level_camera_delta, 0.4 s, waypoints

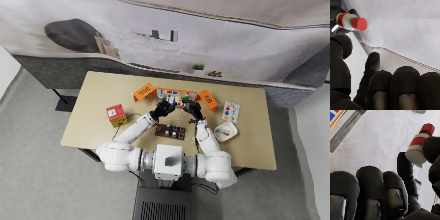R 149 1127 622, -97 -18 18, -21 13 -97, 19, tips -36 -146 185, -18 -169 182, -25 -129 97, -21 -133 86, 2 -125 79. L 84 1103 601, 91 27 32, 16 -93 34, 28, tips -36 129 201, -15 162 195, -20 121 109, -9 124 99, -1 122 84. Camera 1372, 1 89 46, 100 -1 0

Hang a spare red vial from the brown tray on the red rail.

R500497501501500500481t500500500i500500500m500500500l500500500 L526516523499507499502t501500500i500499500r500500500
